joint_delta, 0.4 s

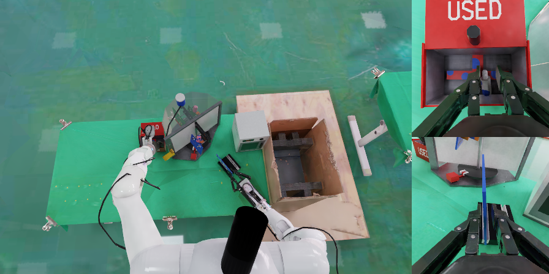R joints 35 -64 -87 35 -125 59 81, 422 -73 78, 79 55 -27, 59 -80 11, 17. L joints -84 64 95 -30 -87 -26 81, 608 339 44, 50 2 -87, 3 -100 0, 25. Camera 53 59 1468, 38 0 -93, -2 -100 -1

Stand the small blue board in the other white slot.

R455562510581507521461501 L443428565324631477292501
